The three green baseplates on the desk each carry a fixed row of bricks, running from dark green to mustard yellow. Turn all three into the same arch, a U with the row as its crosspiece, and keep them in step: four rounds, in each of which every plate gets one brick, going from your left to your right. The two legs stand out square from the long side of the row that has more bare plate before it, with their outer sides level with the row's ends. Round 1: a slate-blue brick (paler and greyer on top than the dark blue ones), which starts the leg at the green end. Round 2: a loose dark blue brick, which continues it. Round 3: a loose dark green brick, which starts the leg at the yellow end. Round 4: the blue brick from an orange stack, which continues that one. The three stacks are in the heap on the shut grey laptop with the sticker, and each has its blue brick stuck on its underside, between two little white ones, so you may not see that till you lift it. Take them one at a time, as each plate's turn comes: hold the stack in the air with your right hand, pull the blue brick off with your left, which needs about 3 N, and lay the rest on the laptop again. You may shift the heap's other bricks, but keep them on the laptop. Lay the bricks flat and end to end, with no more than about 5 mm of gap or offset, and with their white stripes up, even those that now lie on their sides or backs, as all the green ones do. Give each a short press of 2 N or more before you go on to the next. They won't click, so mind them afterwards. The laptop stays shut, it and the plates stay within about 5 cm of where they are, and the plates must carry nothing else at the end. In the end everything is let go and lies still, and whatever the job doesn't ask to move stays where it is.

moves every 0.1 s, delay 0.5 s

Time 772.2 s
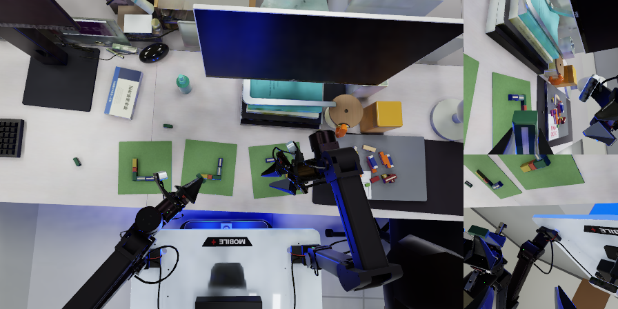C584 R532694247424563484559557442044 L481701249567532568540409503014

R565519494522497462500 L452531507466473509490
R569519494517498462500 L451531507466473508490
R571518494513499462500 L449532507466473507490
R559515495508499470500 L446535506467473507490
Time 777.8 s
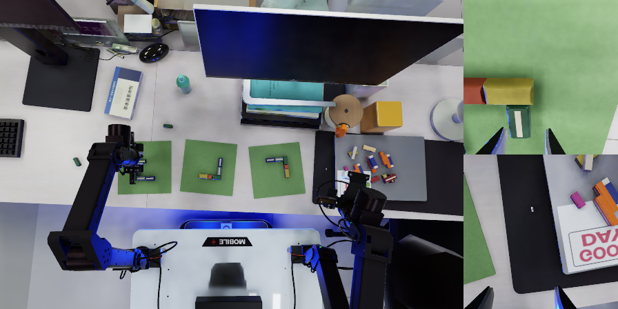C584 R590711239509591540598499481044 L426739266503600501496499600028

L500498499
hold
hold
hold
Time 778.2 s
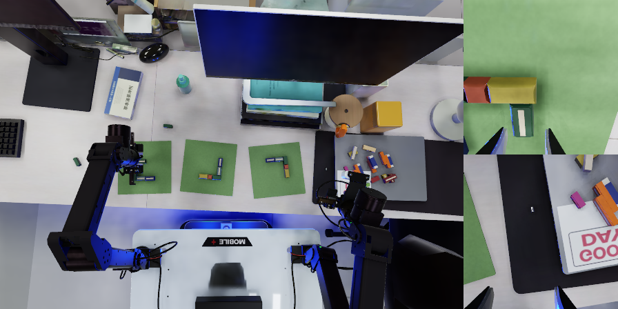C584 R590711239509591540598499481044 L426738265503600500496500600028

hold
hold
hold
L499500500500500500473
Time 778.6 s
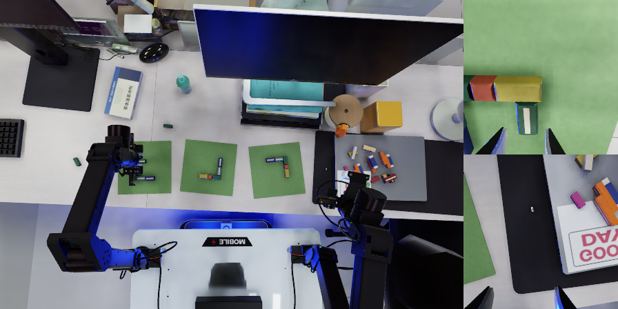C584 R590711239509591540598499481044 L426738264503600500496501600028

L499501499500500500473
L499506499500500500486
L499510499
L499514497498500500500
L499516495496500500500
L499512495497500500500
L499508497
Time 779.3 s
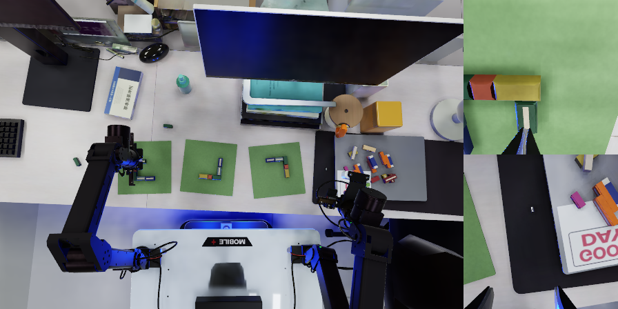C584 R590711239509591540598499481044 L426738264503600500496500600000

L499508497
L499508497
L499504499500500500500
L499499502501500500500
